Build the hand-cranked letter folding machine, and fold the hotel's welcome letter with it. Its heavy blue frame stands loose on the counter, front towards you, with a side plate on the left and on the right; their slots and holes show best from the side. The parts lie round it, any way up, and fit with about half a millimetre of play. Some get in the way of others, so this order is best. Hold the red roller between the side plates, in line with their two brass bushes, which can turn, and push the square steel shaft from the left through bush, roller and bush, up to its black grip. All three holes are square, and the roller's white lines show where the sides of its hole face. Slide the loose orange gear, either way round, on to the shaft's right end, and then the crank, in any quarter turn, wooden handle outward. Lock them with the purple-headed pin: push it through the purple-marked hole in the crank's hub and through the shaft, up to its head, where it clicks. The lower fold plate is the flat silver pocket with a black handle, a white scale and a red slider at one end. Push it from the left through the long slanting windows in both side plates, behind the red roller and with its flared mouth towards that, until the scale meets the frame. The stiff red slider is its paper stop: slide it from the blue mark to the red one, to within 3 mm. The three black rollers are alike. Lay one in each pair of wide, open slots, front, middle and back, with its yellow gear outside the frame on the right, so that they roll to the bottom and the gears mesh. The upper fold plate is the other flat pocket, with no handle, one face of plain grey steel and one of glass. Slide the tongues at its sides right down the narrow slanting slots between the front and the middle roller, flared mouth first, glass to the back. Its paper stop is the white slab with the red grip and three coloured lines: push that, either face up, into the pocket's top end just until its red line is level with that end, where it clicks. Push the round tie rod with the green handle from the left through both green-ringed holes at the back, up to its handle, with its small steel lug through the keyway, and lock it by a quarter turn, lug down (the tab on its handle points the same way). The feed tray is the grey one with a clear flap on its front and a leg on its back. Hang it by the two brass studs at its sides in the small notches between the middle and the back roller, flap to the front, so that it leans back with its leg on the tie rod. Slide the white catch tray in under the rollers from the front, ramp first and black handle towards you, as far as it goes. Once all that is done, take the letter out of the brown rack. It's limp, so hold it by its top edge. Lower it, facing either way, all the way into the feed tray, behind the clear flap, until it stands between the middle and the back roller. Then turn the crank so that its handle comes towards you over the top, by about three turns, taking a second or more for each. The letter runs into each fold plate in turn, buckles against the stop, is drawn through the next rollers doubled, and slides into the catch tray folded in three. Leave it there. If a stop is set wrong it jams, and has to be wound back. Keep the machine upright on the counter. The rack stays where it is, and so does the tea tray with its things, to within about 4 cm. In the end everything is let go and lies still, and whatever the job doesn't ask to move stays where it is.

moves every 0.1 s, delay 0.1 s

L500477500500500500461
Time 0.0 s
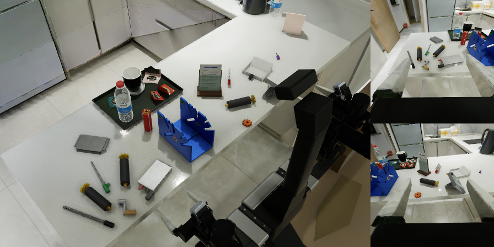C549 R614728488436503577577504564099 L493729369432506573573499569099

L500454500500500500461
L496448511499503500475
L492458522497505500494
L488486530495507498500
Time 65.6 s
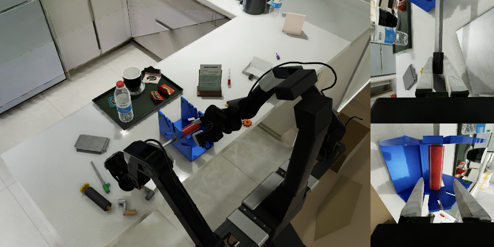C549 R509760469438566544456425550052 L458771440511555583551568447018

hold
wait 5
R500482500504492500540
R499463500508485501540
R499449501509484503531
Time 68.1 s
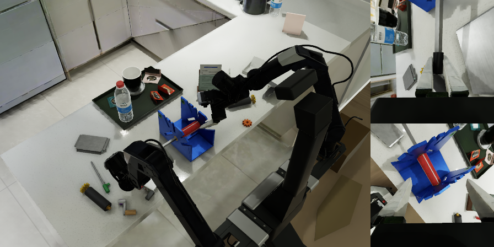C549 R512743473433573516489469594098 L458771440511555583551568447018

R501496506485512502500
R501496506485511502500
R501496505485511501500
R502496506485512501500
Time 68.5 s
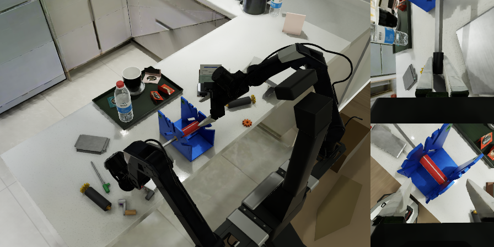C549 R513743475435575510506492599098 L458771440511555583551568447018

R501496505484511501500
R501498505484511500500
R501497506485512500500
R501497505485512500500
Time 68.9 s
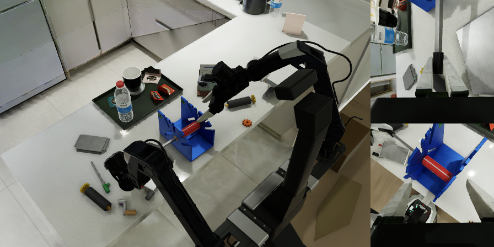C549 R514742476436577504523515596098 L458771440511555583551568447018

R501498505485512500500
R501498506485512500500
R501499505485512499500
R501499505485512499500
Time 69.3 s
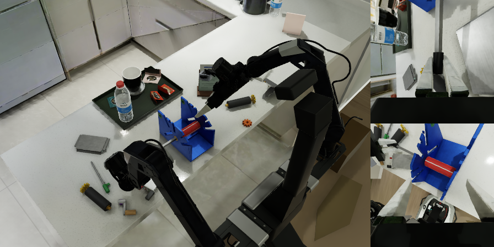C549 R515742477437577498538533586098 L458771440511555582551568447018

R501499505485512499500
R502499506485512498500
R502498506485512498500
R500498504492507499500
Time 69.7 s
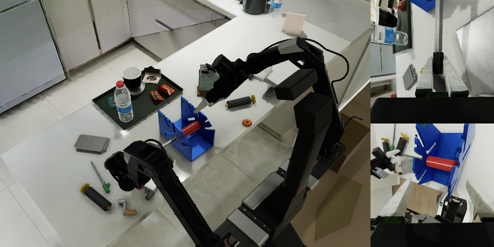C549 R516742478438578492553549569098 L458771440511555582551568447018

R499498502
hold
hold
hold
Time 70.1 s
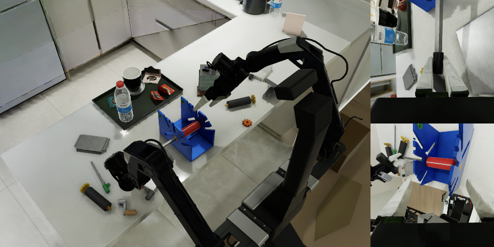C549 R516742479438578491557552564098 L458771440511555582551568447018

R500499501494505500500
R501499503487510498500
R502500505485512497500
R502500507485513497500
R502500505485512497500
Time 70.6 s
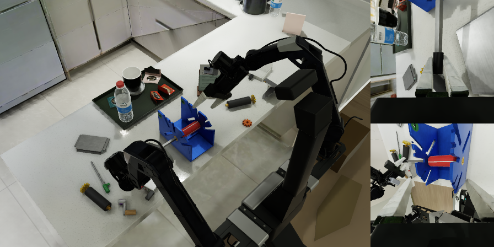C549 R516742480439578486566560545098 L458771440511555582551568447018

R502500505486512497500
R501500505486512497500
R502500505485512497500
R502500505485512496500
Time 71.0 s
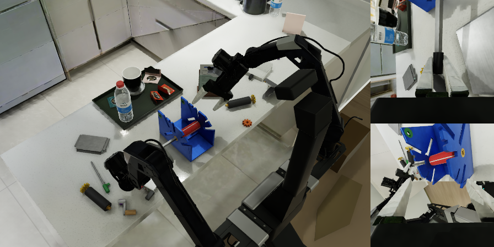C549 R517742481439577479575564515098 L458771440511555582551568447018

R502500506486513496500
R501499505486512496500
R502499504485512496500
R502500505485512495500
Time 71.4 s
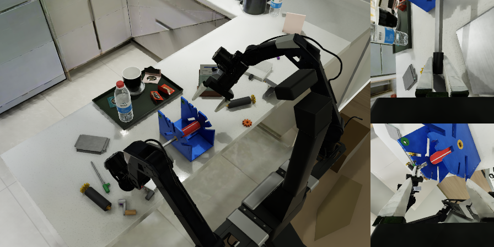C549 R518742482440576474579560491098 L458771440511555582551568447018

R502500505486512495500
R501500506486512496500
R502499505485512496500
R502500505485512495500
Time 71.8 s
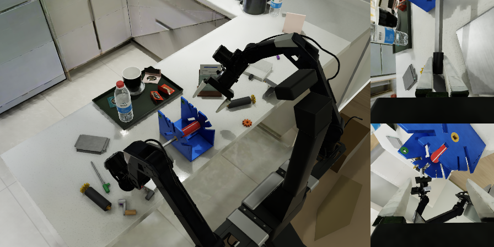C549 R519742484440573467579548461098 L458771440511555582551568447018

R502500505486511494500
R502500505486511494500
R502499505485512495500
R502499505485512495500
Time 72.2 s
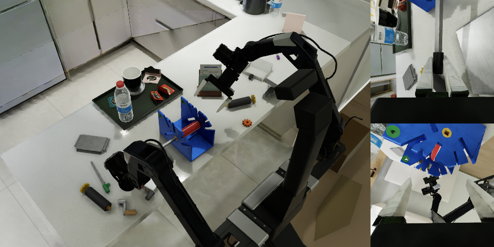C549 R519742485440571462575532442098 L458771440511555582551568447018

R502500505486511494500
R502501505486511494500
R501500505485511494500
R502500505485511494500
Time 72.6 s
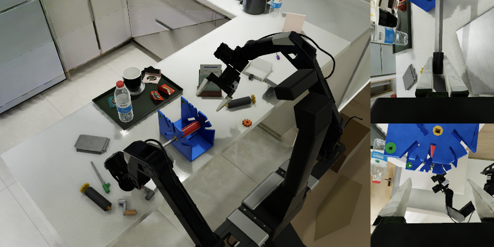C549 R520742486440567456564508424098 L458771440511555582551568447018

R502500506485511494500
R502500505485510493500
R502501505485510493500
R502504505486510494500
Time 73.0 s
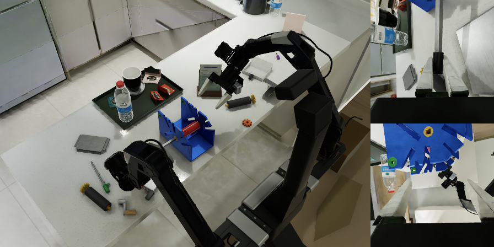C549 R521742487439563452553487416098 L458771440511555582551568447018

R502506506487509494500
R502520504496499496500
R501530502504491499500
R500531500505490499500
